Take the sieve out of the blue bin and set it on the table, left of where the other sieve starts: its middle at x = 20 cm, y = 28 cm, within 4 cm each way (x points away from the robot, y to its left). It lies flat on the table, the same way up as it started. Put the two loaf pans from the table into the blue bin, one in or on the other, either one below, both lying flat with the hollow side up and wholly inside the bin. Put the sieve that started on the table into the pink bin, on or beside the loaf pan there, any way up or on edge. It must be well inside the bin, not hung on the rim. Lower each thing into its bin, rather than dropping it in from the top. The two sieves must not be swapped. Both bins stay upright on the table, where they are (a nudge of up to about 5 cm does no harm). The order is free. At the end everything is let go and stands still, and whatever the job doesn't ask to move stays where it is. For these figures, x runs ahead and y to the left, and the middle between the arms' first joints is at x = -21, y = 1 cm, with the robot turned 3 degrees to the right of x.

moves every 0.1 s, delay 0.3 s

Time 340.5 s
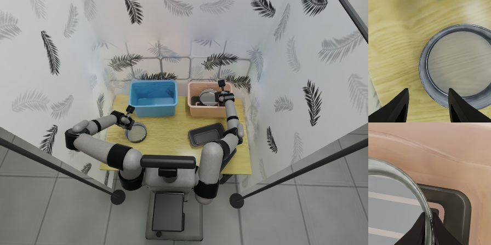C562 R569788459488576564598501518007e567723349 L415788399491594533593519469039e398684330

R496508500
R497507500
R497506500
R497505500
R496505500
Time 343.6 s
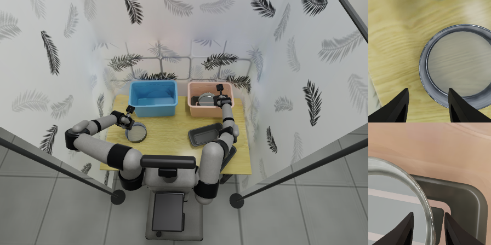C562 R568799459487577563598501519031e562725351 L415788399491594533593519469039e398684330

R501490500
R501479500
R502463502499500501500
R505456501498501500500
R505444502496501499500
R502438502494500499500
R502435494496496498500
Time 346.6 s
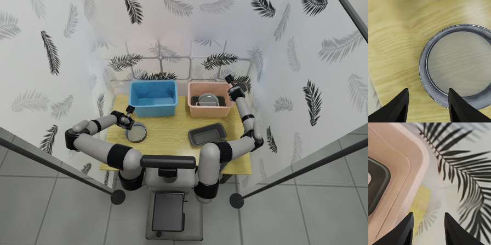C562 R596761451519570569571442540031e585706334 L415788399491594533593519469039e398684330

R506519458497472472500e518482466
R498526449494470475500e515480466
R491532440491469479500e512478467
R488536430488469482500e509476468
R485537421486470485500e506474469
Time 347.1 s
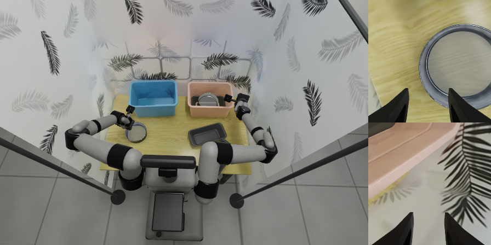C562 R599769433515564575510423563031e594699319 L415788399491594533593519469039e398684330

R483536413484471488500e503473471
R482533408483472492500e501473473
R483527407482475495500e498474476
R486521409483478496500e496475479
R486514416484481498500e495476482
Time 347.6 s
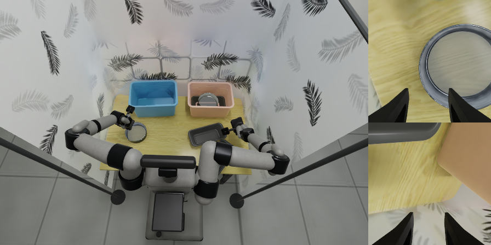C562 R588790392494582557456447572031e596687305 L415788399491594533593519469039e398684330

R487507426486483499500e495479485
R488504435487486500500e494482488
R490502445489490501500e495485491
R493499462493493501500e496488494
R496498478497495501500e497493496
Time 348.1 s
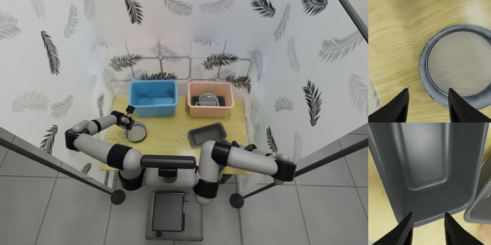C562 R580797354483594529433468567031e595678297 L415788399491594533593519469039e398684330

R497498491e499497498
R498498500
R499498503
R498498503
R498498504
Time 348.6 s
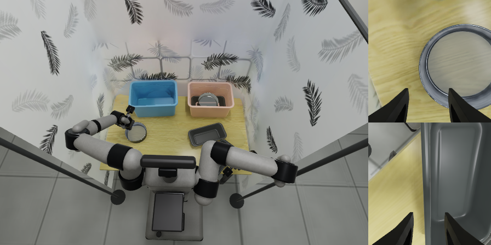C562 R577798339480597517427474564031e593674294 L415788399491594533593519469039e398684330

R498498504
R499498502
hold
hold
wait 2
R500505501500500500509
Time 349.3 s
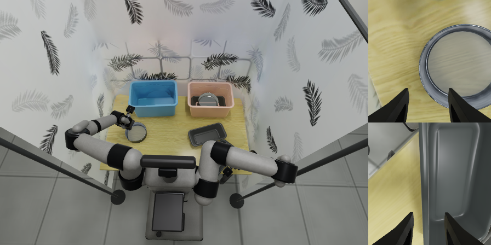C562 R577798339479596517427473563031e593674294 L415788399491594533593519469039e398684330

R500510501500500500509
R499512501500500500505
R500509500
R500508501
R501509502
R501511501
R500510501
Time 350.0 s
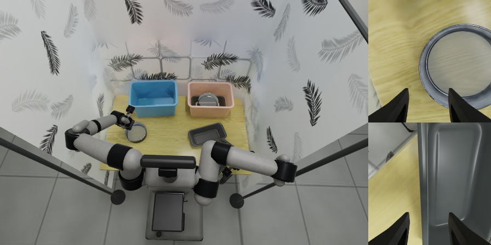C562 R576801340479596518427472563039e594676296 L415788399491594533593519469039e398684330

R500509501
R501508501
R502508501
R502506500
R501505500
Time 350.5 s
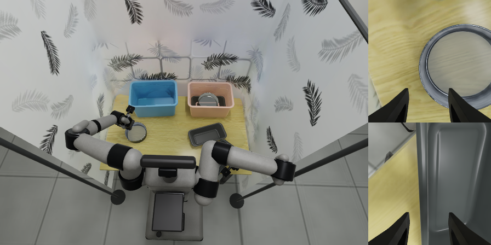C562 R575805340478596518427472563039e595679297 L415788399491594533593519469039e398684330

R501506500
R501507501
R501507501
R501507501
R501507501
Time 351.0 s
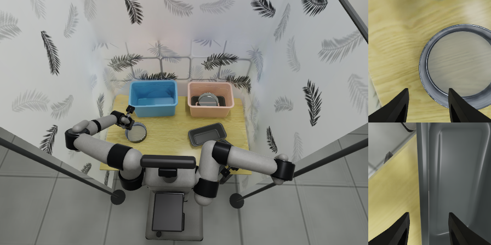C562 R575806340478596518427472563039e595681298 L415788399491594533593519469039e398684330

R501507501
R501507501
R501508500
R502506499499500499461
R502504499499500499461
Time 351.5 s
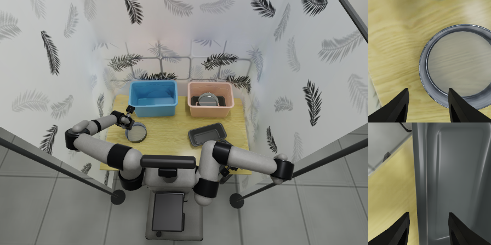C562 R574808341478596518427471563039e596683298 L415788399491594533593519469039e398684330

R503502499499500498475
R502502499
R502503498
R503503498
R502502499
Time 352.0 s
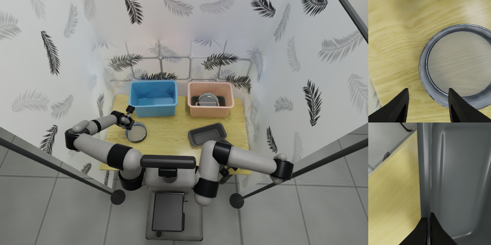C562 R574810341478596518427472562002e596684299 L415788399491594533593519469039e398684330

R502502499
R502502499
R501502499
R502502499
R502502499
R502502499
R502502499
R502502499
R501491496
R501480493
R494465504500506500498
R486457517501511500498
R478454530501514500498
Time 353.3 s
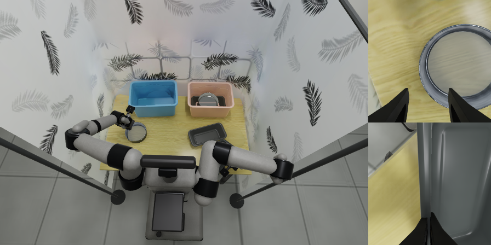C562 R574807340479596517427473563002e595681297 L415788399491594533593519469039e398684330

R477456534501515500498
R487474521501509500498
R497489510502503500498
R504500500
R503500500
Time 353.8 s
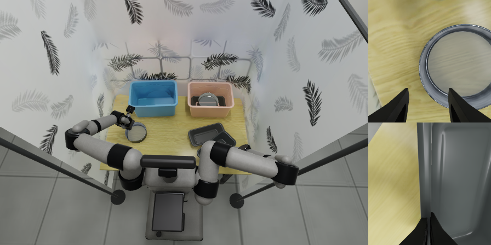C562 R565788352482596522440472575002e592671292 L415788399491594533593519469039e398684330

hold
hold
hold
hold
R499501505500501500498e501503502
R494504518502505499498e505511508
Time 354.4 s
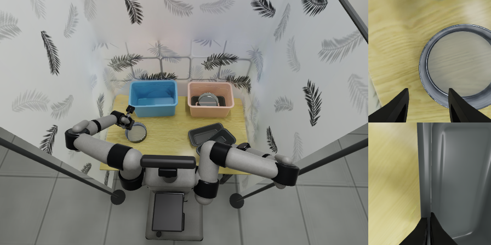C562 R566788352483596522440472575002e592671292 L415788399491594533593519469039e398684330

R487508535503509499498e509522515
R477508547504512500498e511532522
R469509547502514502498e510537526
R467507543501515502498e507538527
R464507531498514504498e504536525
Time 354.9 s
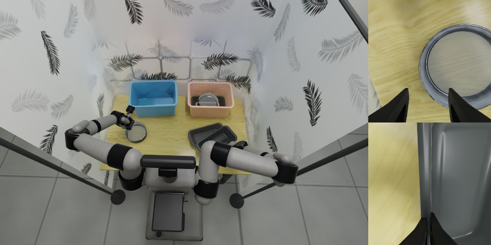C562 R565791363489596526451472582002e594677297 L415788399491594533593519469039e398684330

R467505521497512504498e501529521
R479501516498507503498e499518514
R488498508e499508506
R497498504
R499498503
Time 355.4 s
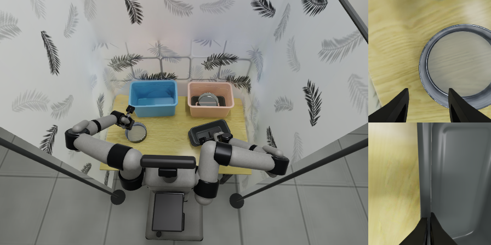C562 R552794377492596526472473592002e597691306 L415788399491594533593519469039e398684330

hold
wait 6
R499504500
R499509499
R499511500
R500510501
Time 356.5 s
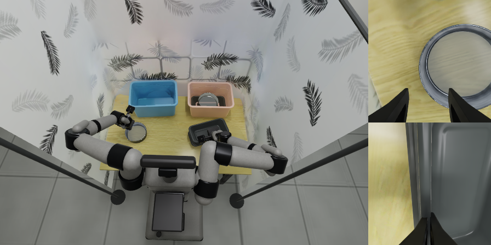C562 R552794378492596526473473592002e597693308 L415788399491594533593519469039e398684330

R500507502
R499506502
R499506503
R499506503
R499506502e497501506
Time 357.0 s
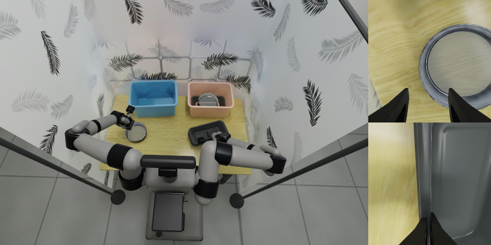C562 R552798377492597524473475593002e596696309 L415788399491594533593519469039e398684330

R499505503e497500506
R498503505
R497501506
R498503503
R499504502
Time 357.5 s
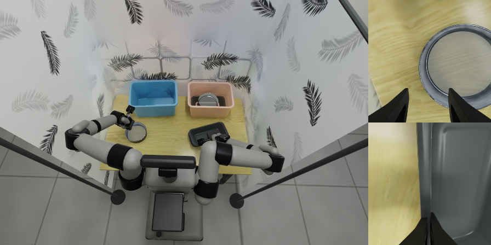C562 R552802377492597524472475593002e596697310 L415788399491594533593519469039e398684330

R499505502
R497506502
R498505502
R498505503
R499504503
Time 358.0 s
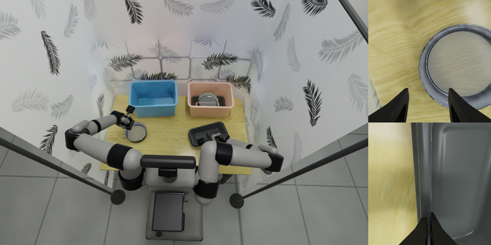C562 R552803377492597524473475593002e596698311 L415788399491594533593519469039e398684330

R499502504
R499500503
R499499504
R499499503
R499499503
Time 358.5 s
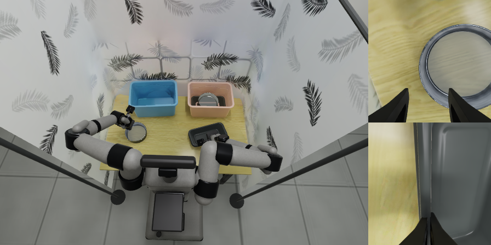C562 R552805377492597524473475593002e596700311 L415788399491594533593519469039e398684330

R499500502
hold
hold
hold
R500500500500500500538
R500500500500500500538
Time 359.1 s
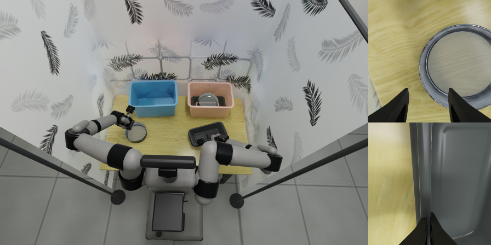C562 R552805378492596525473473592002e596700311 L415788399491594533593519469039e398684330

R500500500500500500528
R500500500500501500508
hold
hold
hold
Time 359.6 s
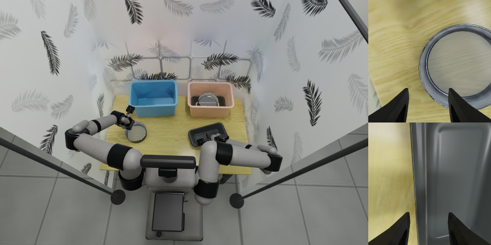C562 R552805378492596526473473592038e596700311 L415788399491594533593519469039e398684330

R500490496
R502480494
R509469490
R517465485
R529464482
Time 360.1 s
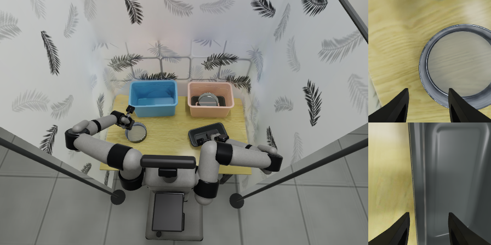C562 R551801378491596527473472592038e596696309 L415788399491594533593519469039e398684330

R539464482
R546466481
R546466481
R544466481
R545466482
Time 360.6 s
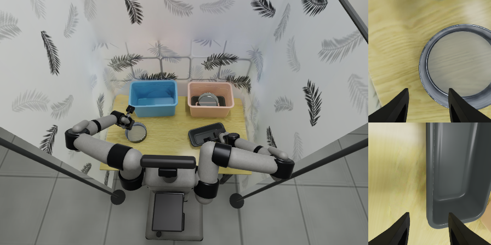C562 R565784371492596526472472592038e594677297 L415788399491594533593519469039e398684330

R547466483
R546466483e484481468
R545464484e485486471
R544465483
R526479490
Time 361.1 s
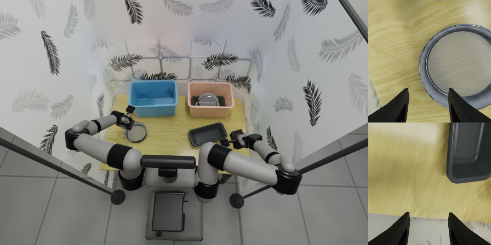C562 R584767362491596526472472592038e587662283 L415788399491594533593519469039e398684330

R511493495
R499500497
R498501497
R498501497
R498501497
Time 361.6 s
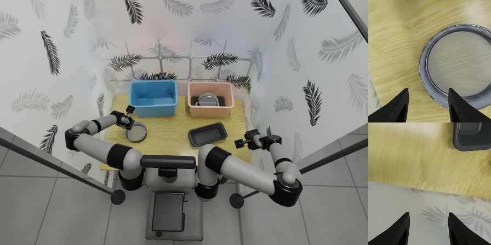C562 R596758357493596527473472592038e583659276 L415788399491594533593519469039e398684330

R498500498
hold
hold
hold
hold
L511498498499505500500
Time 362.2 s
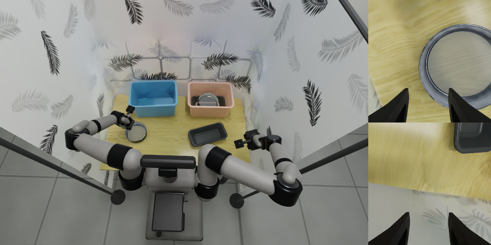C562 R596758357492596526473473592038e583659276 L415788399491594533593519469039e398683330

L522496496499510499500
L534495494499514500500
L538493495499516501500
L530495497499513501500
L528496496500513501500
L532496494500515501500e510491508
L531497493499513501500e510491508
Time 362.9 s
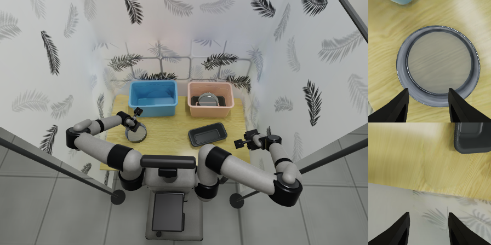C562 R596758357492596526473473592038e583659276 L428786396497595532585519450039e400682331

L533494498501513501500
L534493498502515501500
L531497494501513501500
L530499492500512501500
L533499493501514501500
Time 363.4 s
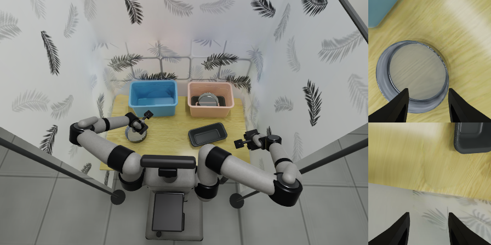C562 R596758357492596526473473592038e583659276 L443785392502595532571521433039e404680335

L532498494501513501500
L533499493501513501500
L533499493502514501500
L535500492502514500500
L535500492502513500500e515500514
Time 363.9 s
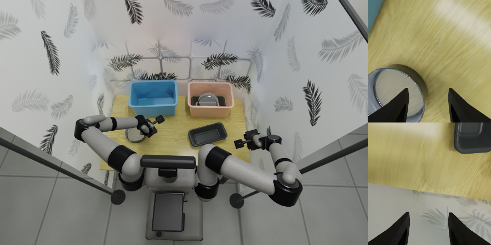C562 R596758357492596526473473592038e583659276 L458786388508595531555522419039e408681339

L535500493503512500500e516501514
L539499493503513499500
L526498496502508498500
L525500495502507498500
L530501495503509498500
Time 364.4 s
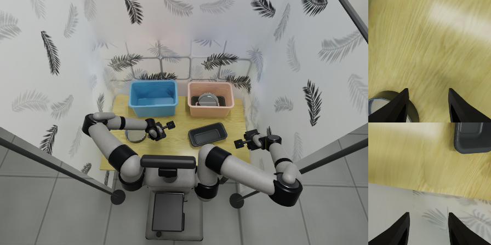C562 R596758357492596526473473592038e583659276 L475786383515594531536524410040e414683345

L539502492503511497500
L528502494502507498500
L527501495503506498500
L533501495504506497500
L538504491503507497500
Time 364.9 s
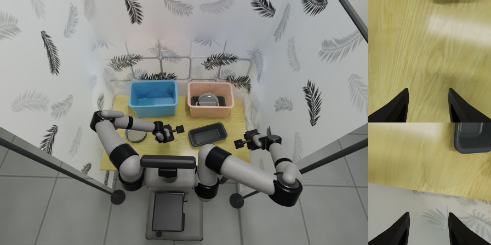C562 R596758357492596526473473592038e583659276 L488787379523592530524525406040e418689349

L524507487500503497500e486570494
L519512485498502497500e499549495
L526508491501503497500
L539503494502504495500
L529502493501504496500
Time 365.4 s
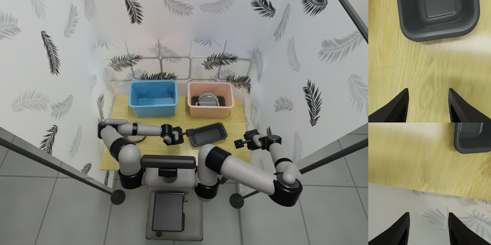C562 R596758357492596526473473592038e583659276 L502787377531590532516528405040e417709351

L524503498501501497500
L528504500502500497500e518534497
L539506495501501495500
L528504493500501496500
L525504499501499498500e519529494
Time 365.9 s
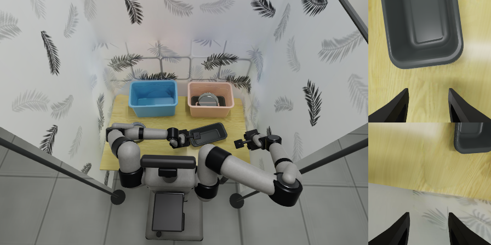C562 R596758357492596526473473592038e583659276 L517789375537586534514531406040e424724350

L529506501501497498500e525536490
L535507496499497496500
L528505494498498496500
L520504501500497498500
L516504505500496499500
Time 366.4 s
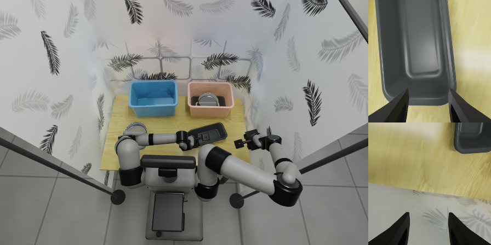C562 R596758357492596526473473592038e583659276 L532792372542584534518529406040e434739347

L515505502500496500500e520522487
L512503502500496500500e518521486
L511505498498497499500
L508505499
L506503502500498500500
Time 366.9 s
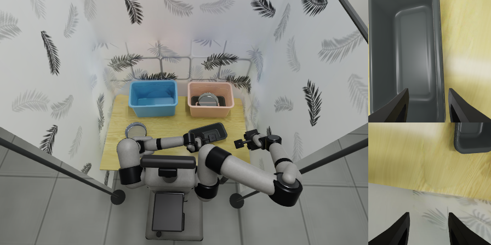C562 R596758357492596526473473592038e583659276 L540793373542583537524530408040e443748343

L506502503e510512490
L506502502500498500500e511513487
L506503498
L507500498
L503500501
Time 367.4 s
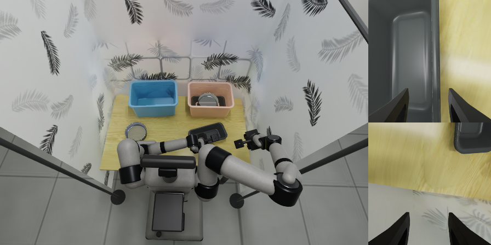C562 R596758357492596526473473592038e583659276 L543795373540583538527529408040e448752340

L500502500e503505495
L499502500e503505495
hold
hold
L500499502
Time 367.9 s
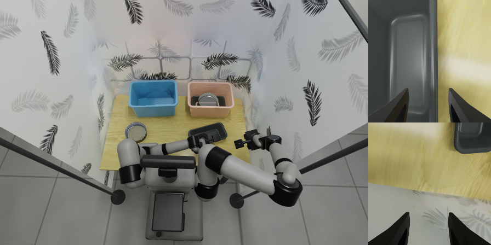C562 R596758357492596526473473592038e583659276 L544796372540583538527529408040e450754337

hold
hold
hold
hold
hold
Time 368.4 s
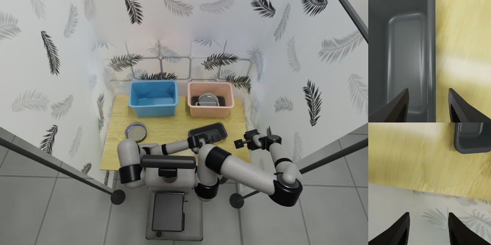C562 R596758357492596526473473592038e583659276 L545795372541583537527528408040e450755337

L503506502
L507512504
L511521507
L511524507e513505495
L508517505e510506493
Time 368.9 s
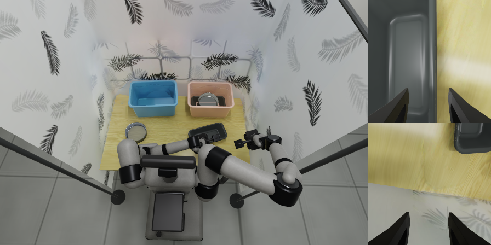C562 R596758357492596526473473592038e583659276 L546797373541583538527528408040e451755337

L508514503
L508513504
L506513505
L504508502
L504506502
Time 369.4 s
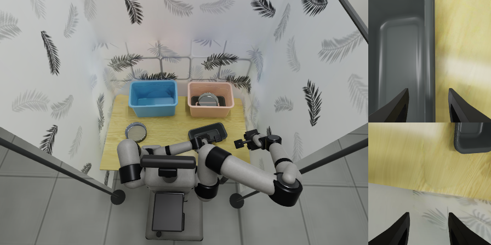C562 R596758357492596526473473592038e583659276 L550805376541583538527528408040e455756335

L504506503
L503508503e505504495
L502507502e505504494
L503507500
L503507500
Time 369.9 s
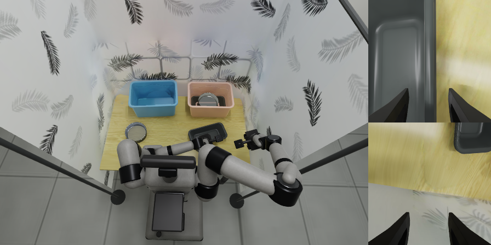C562 R596758357492596526473473592038e583659276 L552808378541583538527529408040e457756335

L503506502
L502505501500500500461
L501503500500500500461
L501502500500500500475
hold
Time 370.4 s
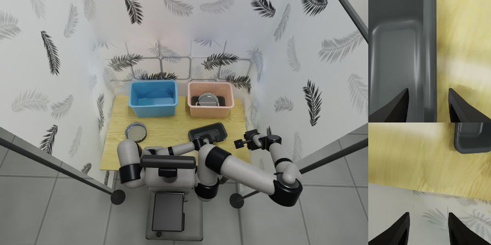C562 R596758357492596526473473592038e583659276 L553810379541583538527528408025e459757334

hold
hold
hold
hold
hold
hold
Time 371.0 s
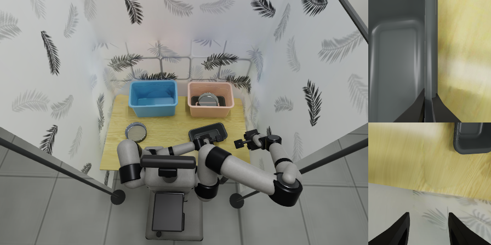C562 R596758357492596526473473592038e583659276 L553810379541583538527528408004e459757334

hold
L499501499
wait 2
L500489499
L500477499
L493460502499501499497
L489446506
L479440511501503498497
L470444512499504499497
L464447511499504499497
L463448511499504500497
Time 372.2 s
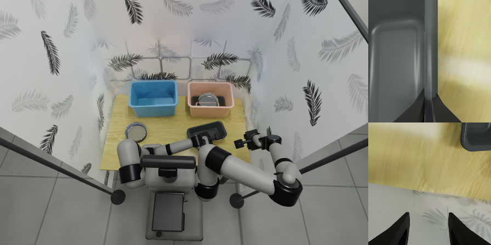C562 R596758357492596526473473592038e583659276 L548795378542584533526524406004e452753338

L462449512499504500497e462464523
L463448515500504499497
L458453522501503499497
L455460523499504500497
L461470522500504500497e457448505
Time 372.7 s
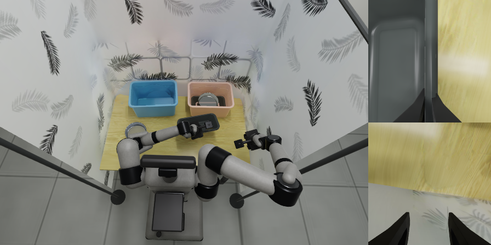C562 R596758357492596526473473592038e583659276 L529772383544586525520518404004e435740348

L466477522e464451501
L470480522502501500497
L479484518
L479487518501501500497
L477488518500503500497e482468494
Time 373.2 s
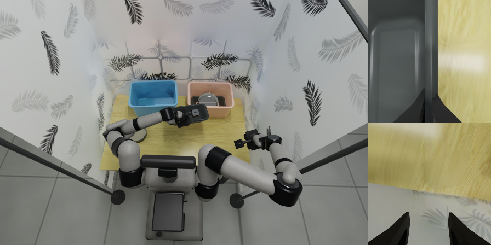C562 R596758357492596526473473592038e583659276 L512761393547586520515514402004e417720351

L471485525501502500497e481465492
L476487522
L480491518501501500497
L480491519
L472489527501502500497
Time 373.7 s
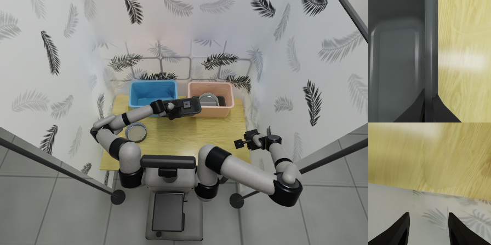C562 R596758357492596526473473592038e583659276 L499758403546587518515513402004e409708348

L476490523
L479491521
L480491521
L475489527502502500497
L479490522
